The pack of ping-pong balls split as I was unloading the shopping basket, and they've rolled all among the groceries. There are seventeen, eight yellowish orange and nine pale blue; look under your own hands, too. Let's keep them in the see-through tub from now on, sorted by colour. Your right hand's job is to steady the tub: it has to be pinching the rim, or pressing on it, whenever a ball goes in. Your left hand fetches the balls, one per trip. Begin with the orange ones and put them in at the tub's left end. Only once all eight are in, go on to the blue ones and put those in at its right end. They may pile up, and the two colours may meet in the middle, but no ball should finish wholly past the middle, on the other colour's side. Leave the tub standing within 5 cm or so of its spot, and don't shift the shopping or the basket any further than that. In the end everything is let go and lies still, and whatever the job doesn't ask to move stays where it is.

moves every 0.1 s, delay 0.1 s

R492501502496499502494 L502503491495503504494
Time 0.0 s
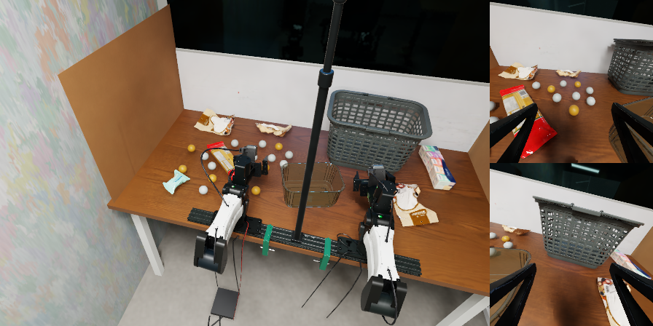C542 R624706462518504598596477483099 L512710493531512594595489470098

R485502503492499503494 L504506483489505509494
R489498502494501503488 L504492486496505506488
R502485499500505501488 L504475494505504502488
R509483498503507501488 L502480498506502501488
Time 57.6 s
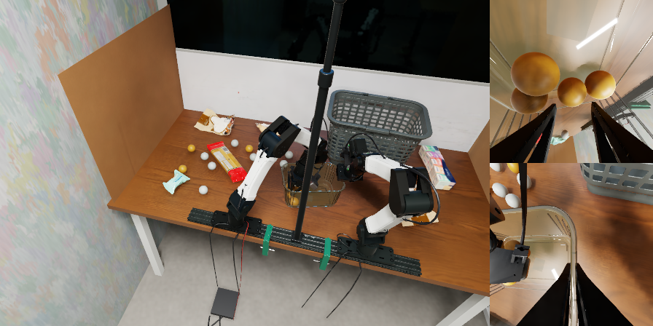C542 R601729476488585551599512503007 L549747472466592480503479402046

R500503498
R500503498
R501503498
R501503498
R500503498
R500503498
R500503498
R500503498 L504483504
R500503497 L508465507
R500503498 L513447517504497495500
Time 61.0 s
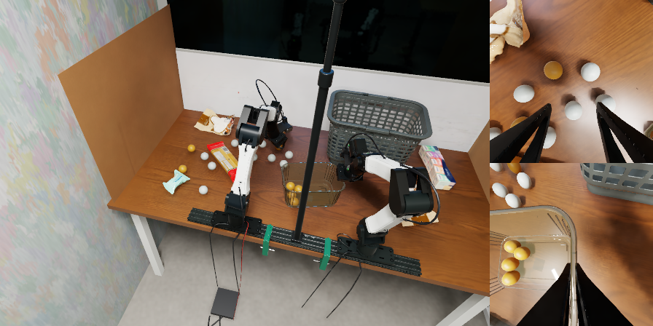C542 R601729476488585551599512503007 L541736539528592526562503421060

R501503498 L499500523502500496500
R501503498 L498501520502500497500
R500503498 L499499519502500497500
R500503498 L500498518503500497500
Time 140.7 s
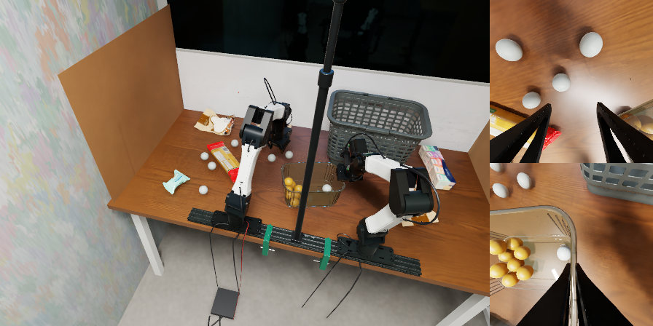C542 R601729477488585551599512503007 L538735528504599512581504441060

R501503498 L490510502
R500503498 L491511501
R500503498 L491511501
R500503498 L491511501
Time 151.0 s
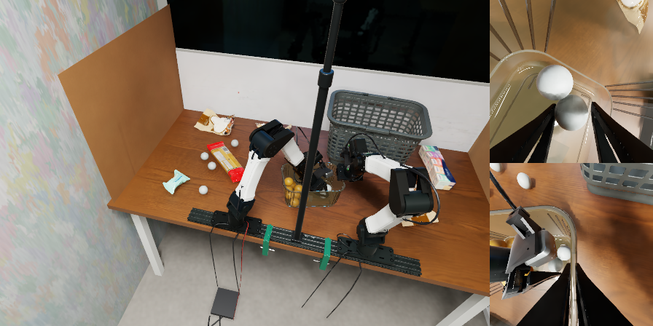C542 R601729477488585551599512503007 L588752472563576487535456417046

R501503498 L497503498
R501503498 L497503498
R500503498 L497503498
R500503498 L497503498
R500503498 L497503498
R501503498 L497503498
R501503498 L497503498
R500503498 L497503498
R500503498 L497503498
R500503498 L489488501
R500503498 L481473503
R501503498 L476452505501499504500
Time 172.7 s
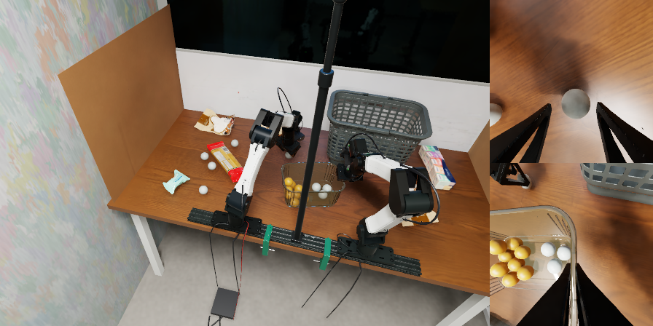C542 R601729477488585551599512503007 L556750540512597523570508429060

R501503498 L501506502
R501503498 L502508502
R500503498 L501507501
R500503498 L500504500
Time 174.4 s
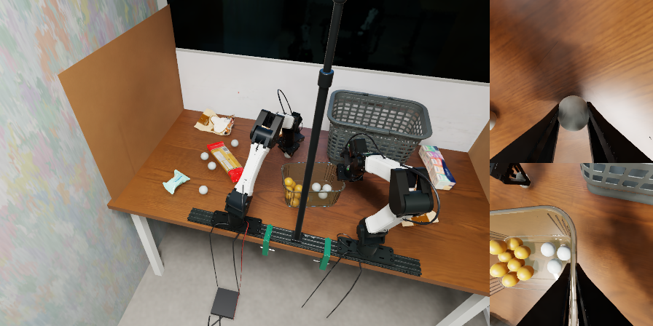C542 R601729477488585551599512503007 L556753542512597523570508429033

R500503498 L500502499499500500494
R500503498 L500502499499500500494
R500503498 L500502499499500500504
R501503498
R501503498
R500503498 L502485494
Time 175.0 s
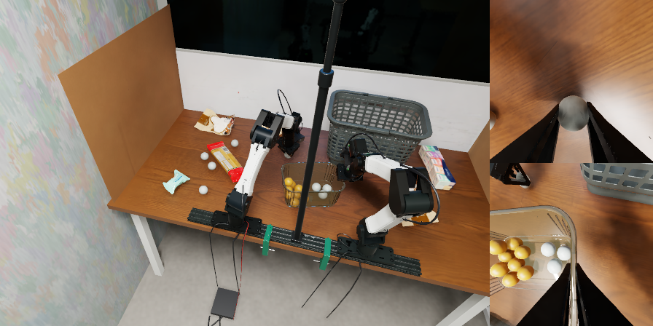C542 R601729477488585551599512503007 L556753542512597522570508429033

R500503498 L504469490
R500503498 L510449484501501497500
R501503498 L516429482503502492500
R501503498 L519431491507502490500
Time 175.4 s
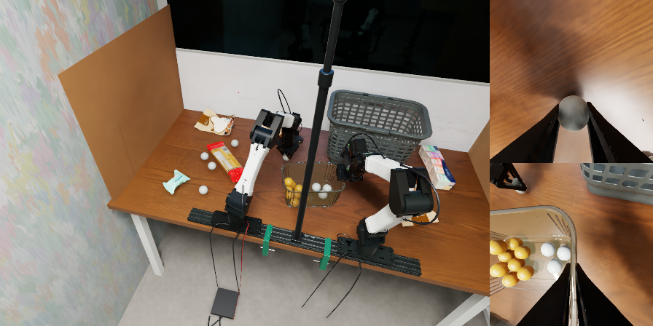C542 R601729477488585551599513503007 L554751535508599513569504428033

R500503498 L524427488507503486500
R500503498 L523430478504504484500
R500503498 L523436467501505483500
R501503498 L524438462500505482500
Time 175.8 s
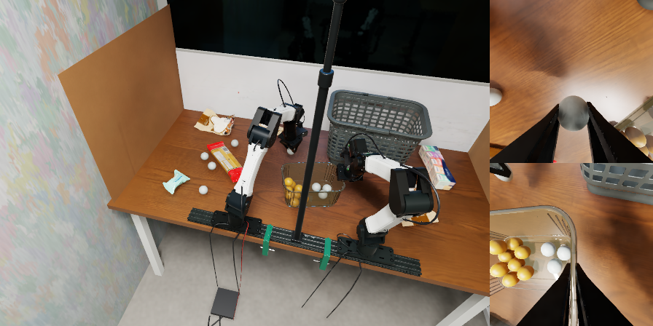C542 R601729477488585551599513503007 L557737531516598513568499426033

R501503498 L521449456498505483500
R500503498 L519459455497505484500
R500503498 L514470467499503489500
R500503498 L515472468499503489500
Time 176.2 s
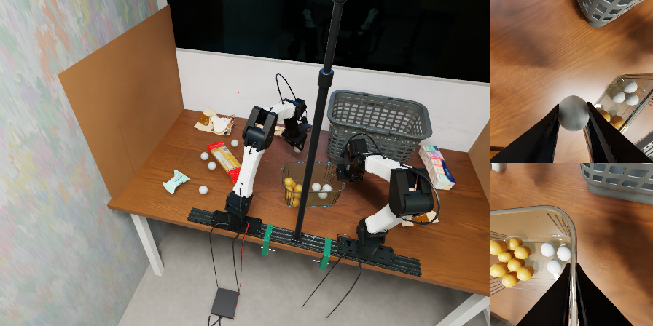C542 R601729477488585551599513503007 L563723518532594508562485423033

R501503498 L516473465499503488500
R501503498 L517474458499503486500
R500503498 L518473456499504485500
R500503498 L517478455498504486500
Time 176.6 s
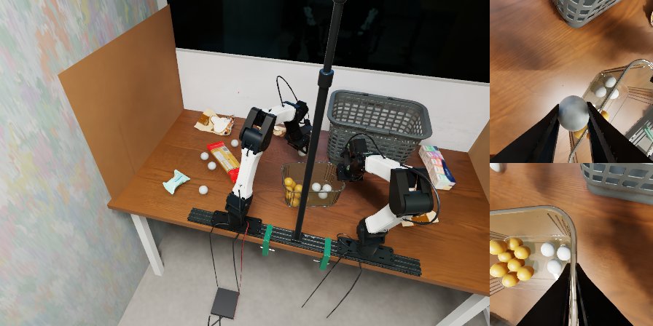C542 R601729477488585551599513503007 L567721508541591503557477421033

R500503498 L516483455497504486500
R501503498 L515490455497503487500
R501503498 L515493455497503487500
R500503498 L515495455496503487500
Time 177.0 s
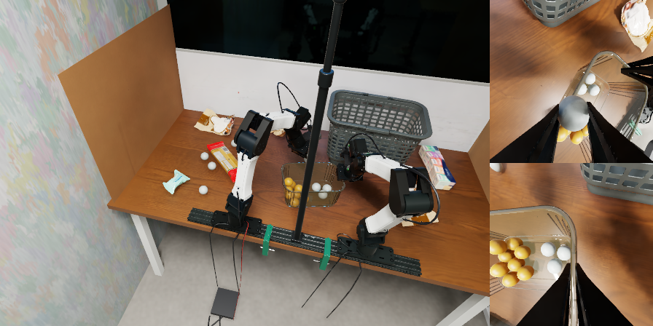C542 R601729477488585551599513503007 L571720495551586498550468420033

R500503498 L514498456496503487500
R500503498 L515501458496503487500
R501503498 L515503460495503488500
R501503498 L517507464495503490500
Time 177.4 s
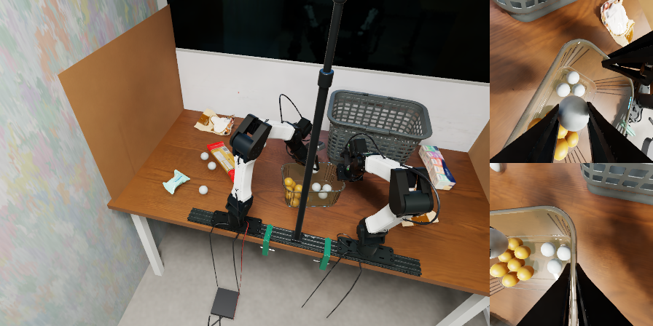C542 R601729477488585551599513503007 L576724483561579493542460419033

R500503498 L519511469496502491500
R500503498 L521515477497502493500
R500503498 L520520483496501496500
R501503498 L512517489496500499500
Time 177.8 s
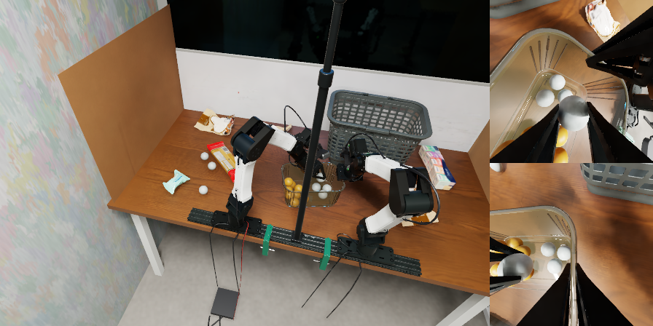C542 R601729477488585551599513503007 L584729476568573489535455418033

R501503498 L509517490497499500500
R500503498 L511512492
R500503498 L510511492
R500503498 L507512492
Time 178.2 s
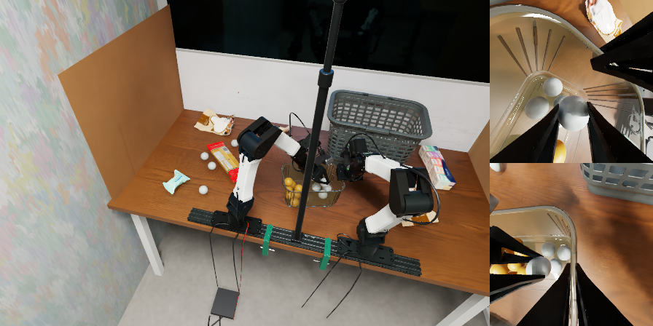C542 R601729477488585551599513503007 L588735474568572487535453419033

R501503498 L506510494
R501503498 L506509494
R500503498 L504507494
R500503498 L504506495
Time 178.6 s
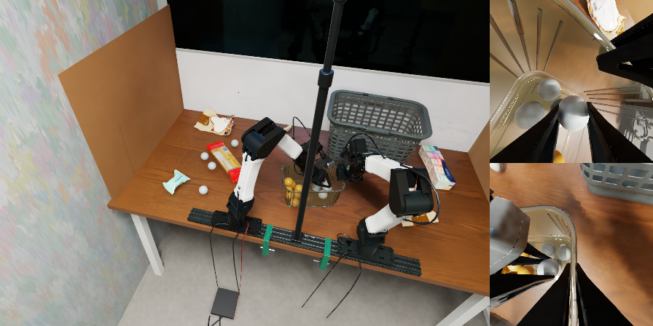C542 R601729477488585551599513503007 L590739473568572487535452419033

R500503498 L504506496
R501503498 L504507495
R501503498 L504506495
R500503498 L502504495
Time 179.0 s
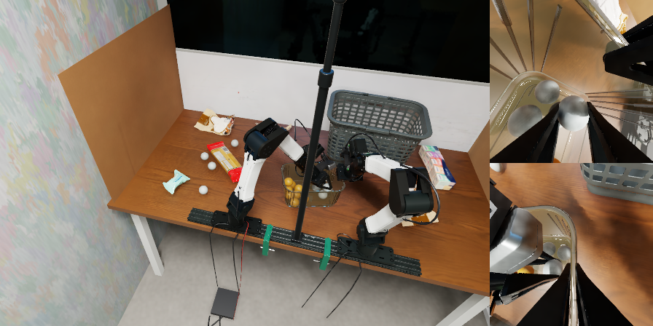C542 R601729477488585551599513503007 L591741473568572487535452419033

R500503498 L501501497
R500503498 L501499497
R501503498 L501499497
R501503498 L501499497501499499514
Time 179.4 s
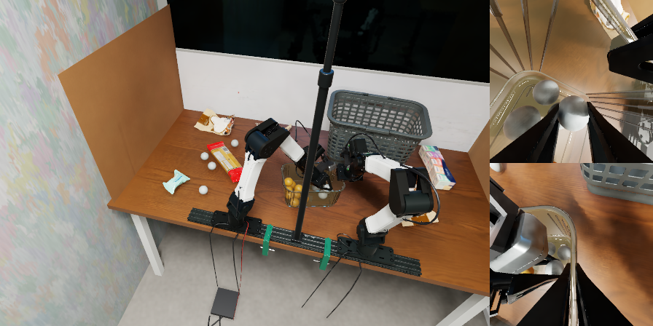C542 R601729477488585551599513503007 L592742472568572487535452420033

R500503498 L501500497501499499514
R500503498 L500500498501499500509
R500503498
R501503498 L500498500
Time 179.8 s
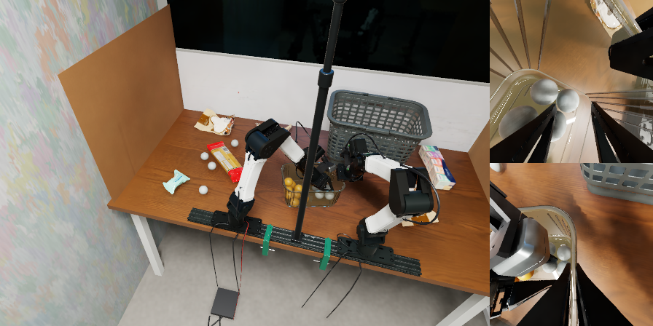C542 R601729477488585551599513503007 L592743472568572487536452420046

R501503498 L500497500
R500503498 L500496500
R500503498 L501496500
R500503498 L501496500
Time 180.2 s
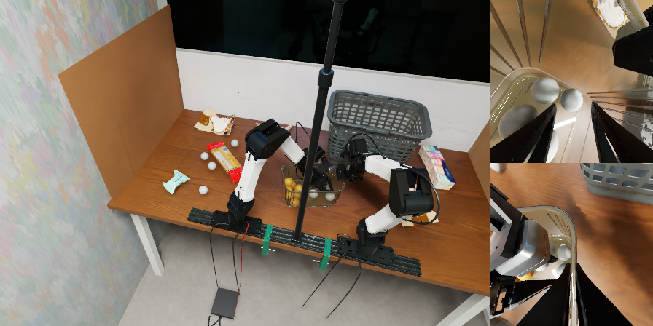C542 R601729477488585551599513503007 L591744472568573488536453420046

R500503498 L501496500
R501503498 L501496500
R501503498 L501496500
R500503498 L501496501
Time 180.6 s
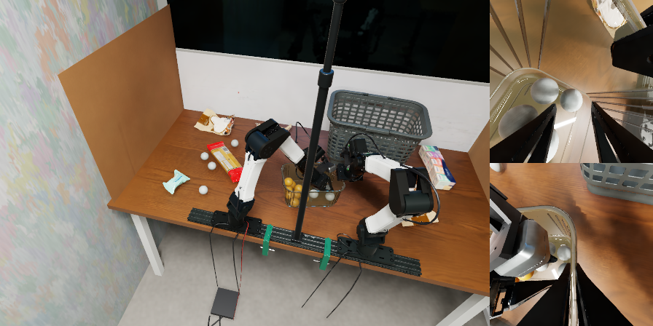C542 R601729477488585551599513503007 L592743472568573488536453420046

R500503498 L500498501
R500503498
R501503498
R501503498
R501503498 L489486503
R500503498 L478474507
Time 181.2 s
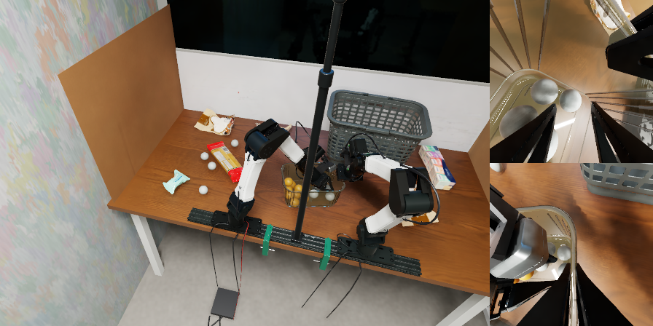C542 R601729477488585551599513503007 L591742471568573488536453420046

R500503498 L462463509500500500500
R500503498 L452461512501499500500
R501503498 L453469508501498501514
R501503498 L460475505501498502514
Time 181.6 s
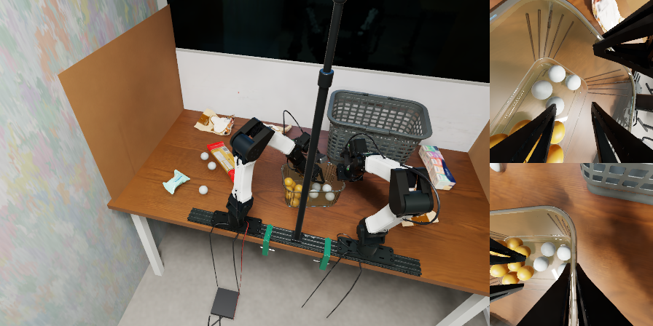C542 R601729477488585551599513503007 L578731474566575490541453422050

R500503498 L463481504500497504506
R500503498 L475489504500498503500
R500503498 L475488506501496504500
R501503498 L469487506500494507500
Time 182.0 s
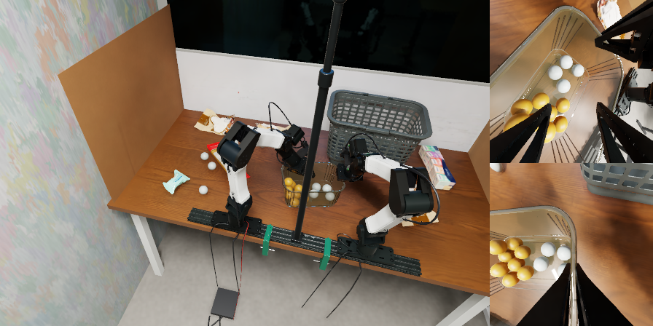C542 R601729477488585551599513503007 L566724474563577492547454425060

R501503498 L463482509501491509500
R500503498 L476482512504494505500
R500503498 L477482514505493505500
R500503498 L470485513503492508500
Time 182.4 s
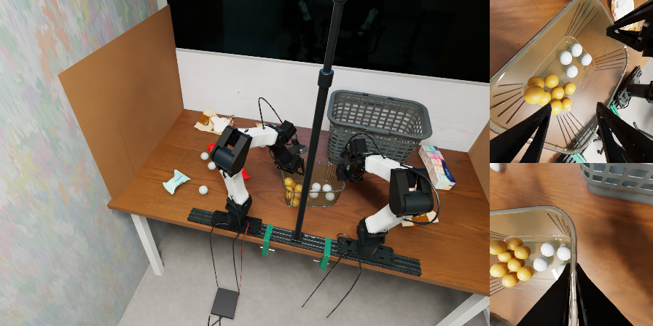C542 R601729477488585551599513503007 L555720474556583495558457431060

R501503498 L462485513503490509500
R501503498 L474486514505493506500
R500503498 L472489513504494507500
R500503498 L466492511502493509500
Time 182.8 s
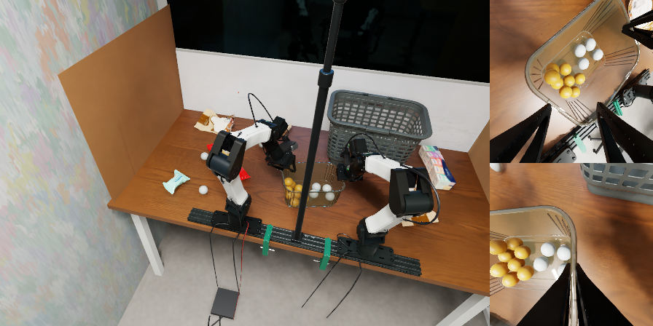C542 R601729477488585551599513503007 L545717475549587500568462437060

R500503498 L459492511502491510500
R501503498 L472491511504494506500
R501503498 L471494510504494507500
R500503498 L465497508502493509500
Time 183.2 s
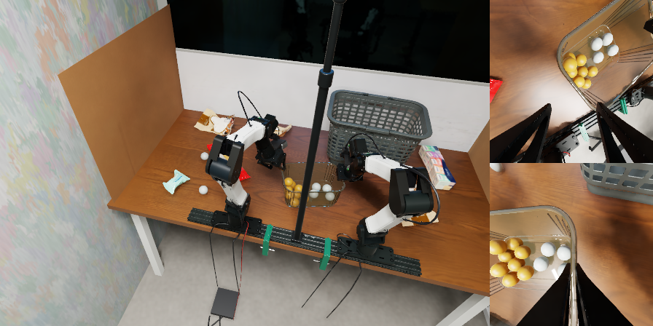C542 R601729477488585551599513503007 L533716476541591504577468445060

R500503498 L466498508502493509500
R500503498 L465500508502493509500
R501503498 L462502507501493510500
R501503498 L458505505501492511500
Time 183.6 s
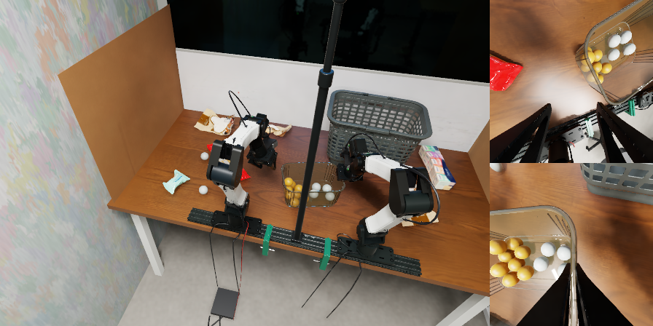C542 R601729477488585551599513503007 L522716477532594508585475453060

R500503498 L457507504500492511500
R500503498 L456509501499492512500
R500503498 L456512499497493512500
R501503498 L456513499497493512500
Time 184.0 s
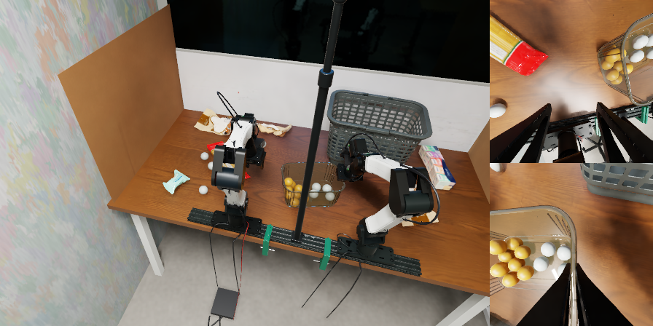C542 R601729477488585551599513503007 L509717479522597512592484464060

R501503498 L455513498497493512500
R500503498 L455513497497493512500
R500503498 L455513497496493512500
R500503498 L456513497496493512500
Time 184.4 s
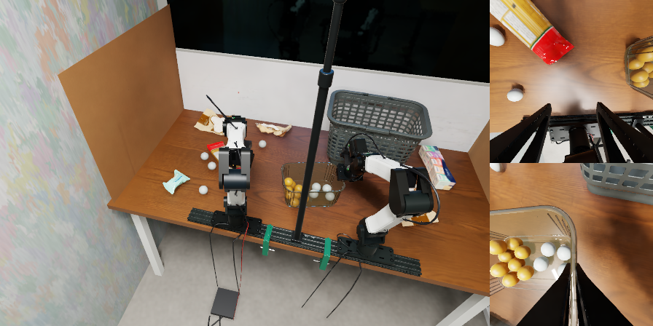C542 R601729477488585551599513503007 L495720479510599513597493475060

R501503498 L456513498496493512500
R501503498 L456515498496494511500
R500503498 L456517497495495509500
R500503498 L457519496494497507500
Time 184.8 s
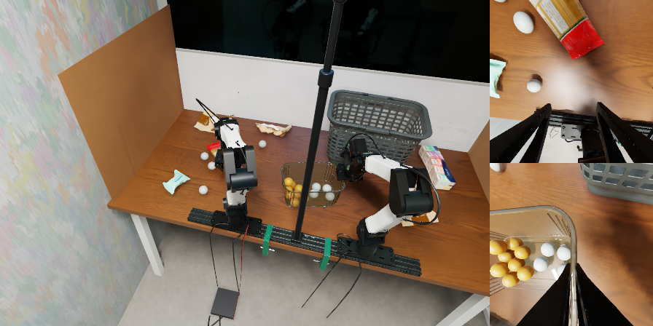C542 R601729477488585551599513503007 L484722480500599514599502485060

R501503498 L458520495494498506500
R501503498 L462521495494500505500
R500503498 L466522494494502503500
R500503498 L477518494494503501500
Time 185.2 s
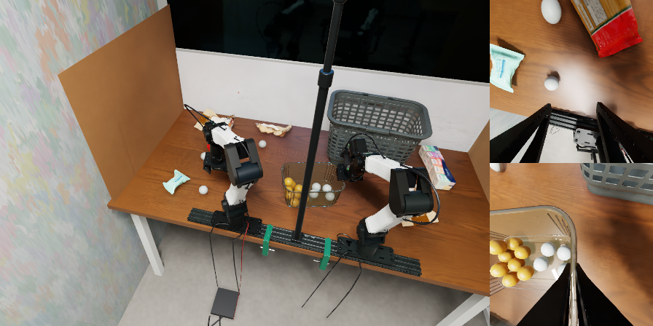C542 R601729477488585551599513503007 L469727480491599513599510493060

R500503498 L482518494495504500500
R501503498 L483518496496504500500
R501503498 L486517496495503499500
R500503498 L490517495495503498500
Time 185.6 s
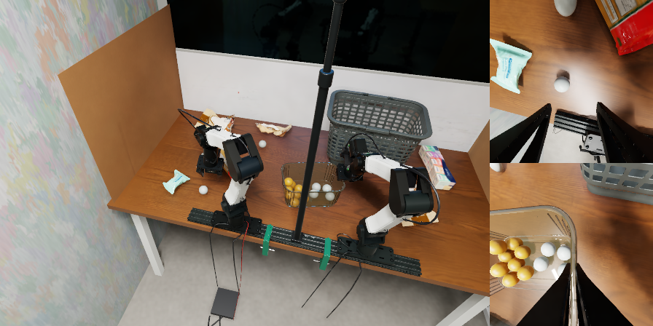C542 R601729477488585551599513503007 L462731480489599512599512492060

R500503498 L491516496496502498500
R500503498 L492516496496502498500
R501503498 L495514496496502497500
R501503498 L496514496496502497500
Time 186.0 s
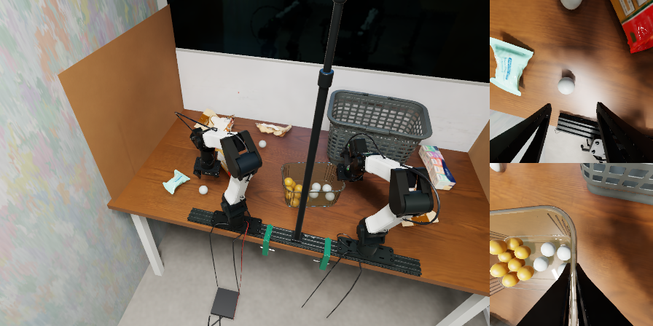C542 R601729477488585551599513503007 L459734480489599512599512491060

R501503498 L496514496497501498500
R500503498 L496515496497501497500
R500503498 L497515496497501497500
R500503498 L499512496497501497500
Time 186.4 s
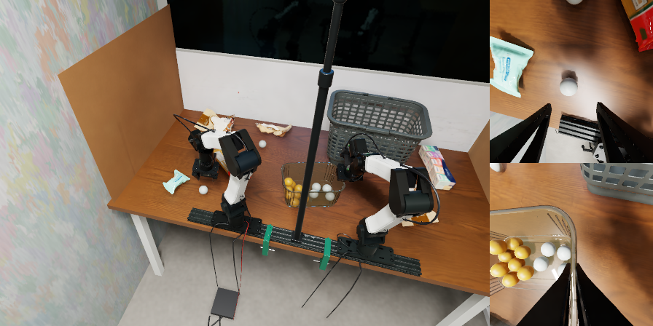C542 R601729477488585551599513503007 L457736480488599511599513491060

R501503498 L501510496497501497500
R501503498 L501508497497501497500
R500503498 L501508497497501497500
R500503498 L501507497497501497500
R500503498 L501507497497501497500
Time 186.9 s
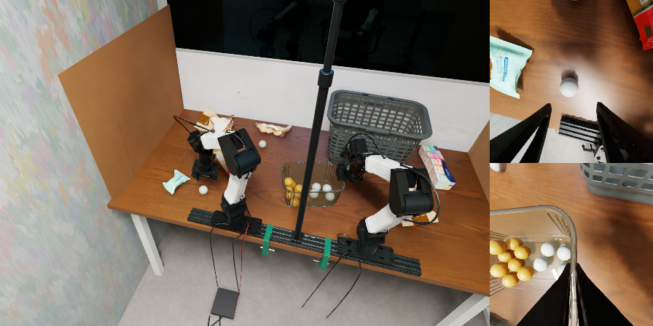C542 R601729477488585551599513503007 L457738479489599511599512490060

R501503498 L501505498498500498500
R501503498 L501503499
R500503498
R500503498
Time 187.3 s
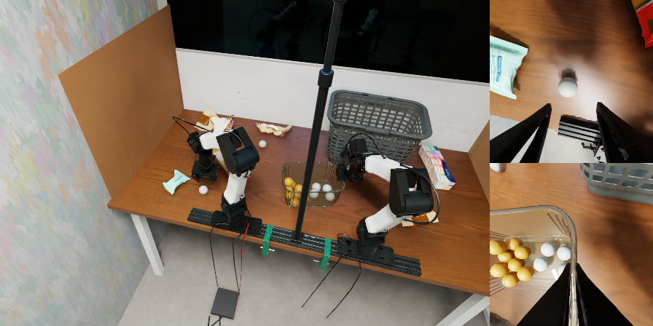C542 R601729477488585551599513503007 L457739479490599509599511490060

R500503498
R501503498
R501503498
R500503498 L494510501
R500503498 L489518502
R500503498 L492516500
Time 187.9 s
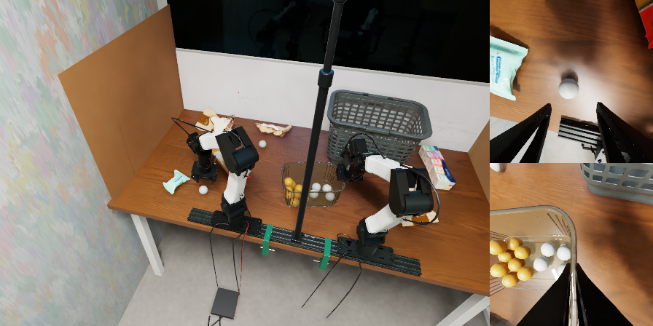C542 R601729477488585551599513503007 L455741479490599509599511491060

R501503498 L495515499
R501503498 L495515502
R500503498 L496513501
R500503498 L498512500
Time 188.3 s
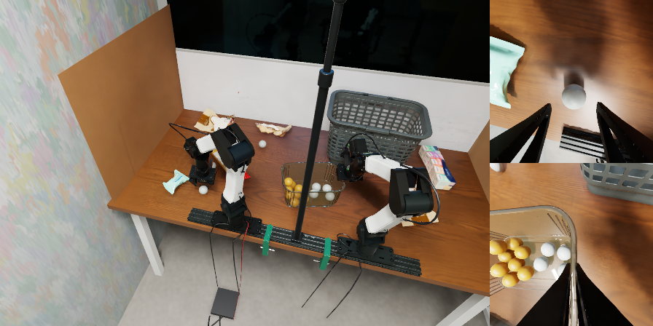C542 R601729477488585551599513503007 L453747480490599509599510491060

R500503498 L498510502
R501503498 L498510501
R501503498 L499507500
R500503498 L499507500
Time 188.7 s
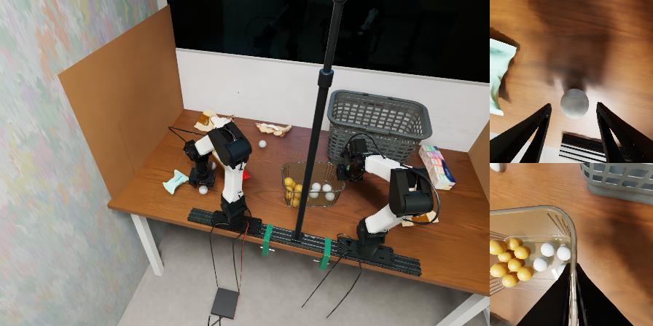C542 R601729477488585551599513503007 L452750480491599509599510490060

R500503498 L499507501
R500503498 L499508501
R501503498 L499507501
R501503498 L500504501
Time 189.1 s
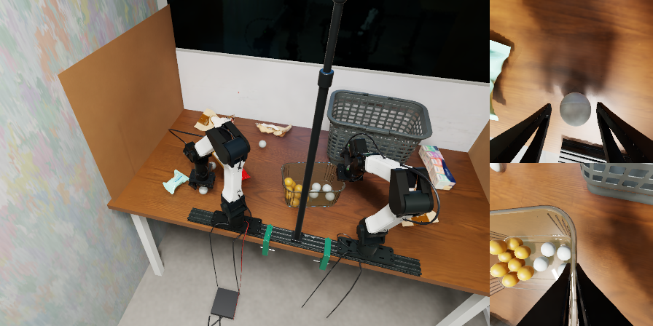C542 R601729477488585551599513503007 L452753480491599509599510490060

R501503498
R500503498
R500503498
R500503498 L500500501500501500494
R501503498 L500501500500501500494
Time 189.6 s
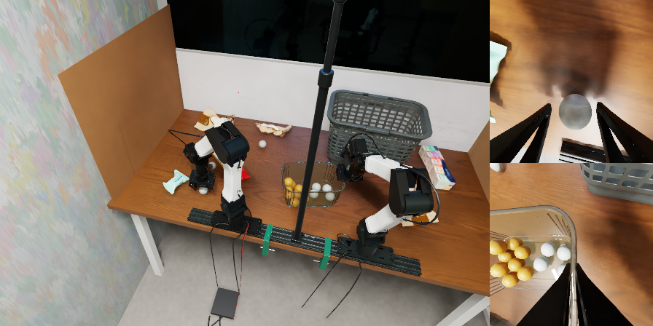C542 R601729477488585551599513503007 L452753480491599508599510490058

R501503498 L500501500500501500488
R500503498 L500500500500500500488
R500503498 L500500500500500500488
R500503498 L500500500500500500488
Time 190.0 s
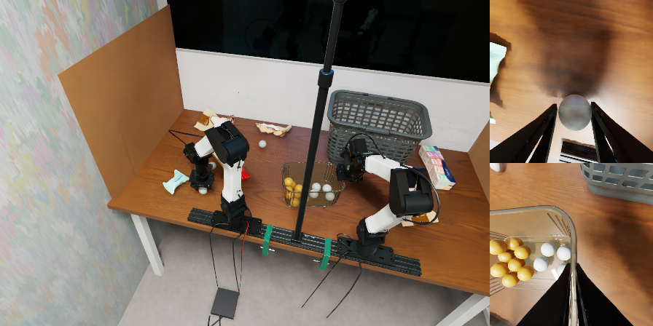C542 R601729477488585551599513503007 L452754480491599509599510490042

R500503498 L500500500500500500488
R501503498 L500500500500500500488
R501503498 L500500500500500500488
R501503498 L500500500500500500494
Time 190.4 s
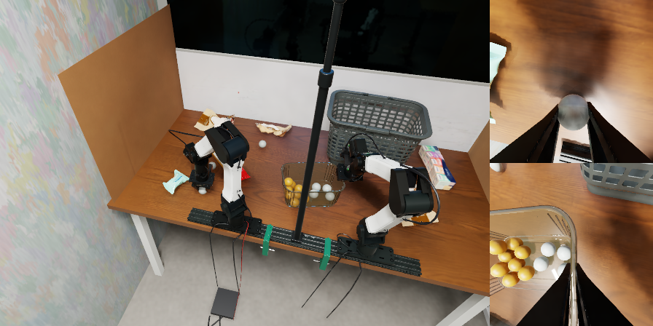C542 R601729477488585551599513503007 L452754480491599509599510490033

R500503498 L500500500500500500494
R500503498 L500500500500500500494
R500503498 L500500500500500500504
R501503498
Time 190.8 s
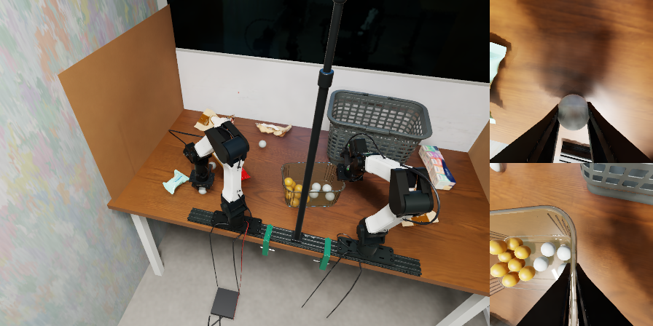C542 R601729477488585551599513503007 L452754480491599509599510490033

R501503498
R500503498 L508484500
R500503498 L517469499
R500503498 L529453502502500500500
R501503498 L533443511506500503500
R501503498 L533450513508501502500
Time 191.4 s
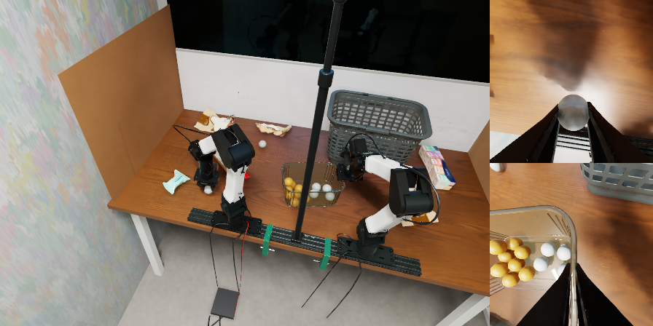C542 R601729477488585551599513503007 L459748476496600503599505487033

R500503498 L532460512508501500500
R500503498 L533468509506501498500
R500503498 L524475508505500498500
R501503498 L526477509506502497500
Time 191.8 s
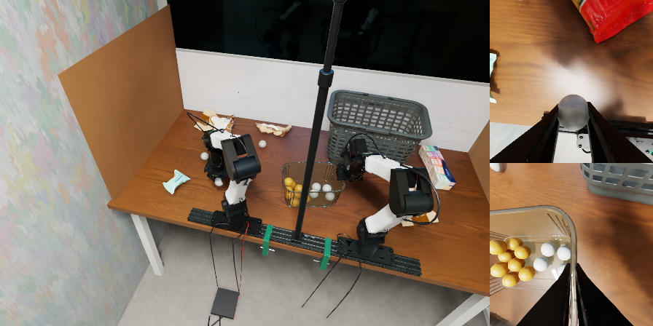C542 R601729477488585551599513503007 L473735477498600506598504480033

R501503498 L531477507506504495500
R500503498 L539475506506507493500
R500503498 L529478508507504495500
R500503498 L530479508506504494500
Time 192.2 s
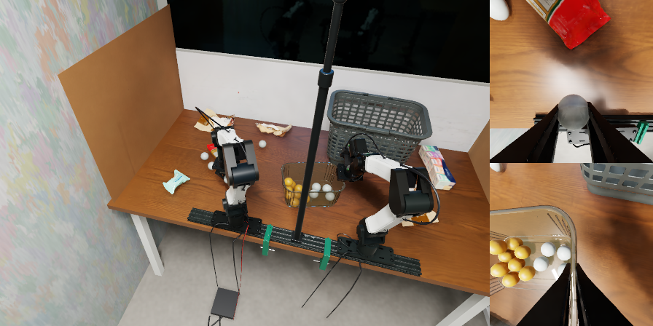C542 R601729477488585551599513503007 L483731476504600507596498472033

R501503498 L535479505505505493500
R501503498 L542477505506507491500
R500503498 L532480505506504493500
R500503498 L533481505505504493500
